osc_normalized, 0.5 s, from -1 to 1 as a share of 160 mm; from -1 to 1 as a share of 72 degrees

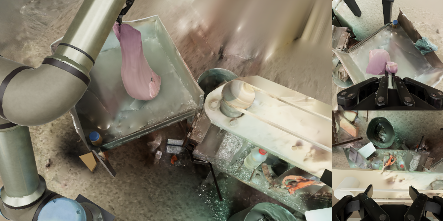R 378 -319 428, 49 1 -87, -2 100 0, 88. L 617 460 359, -13 -6 -99, -29 96 -2, 9. Camera 82 -28 991, 42 23 -88, 48 -88 0

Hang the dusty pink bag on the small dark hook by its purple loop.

[0.000, 0.000, 0.000, 0.000, 0.000, 0.000, -1.00, -0.050, -0.028, 0.224, -0.005, 0.000, -0.051, 1.00]
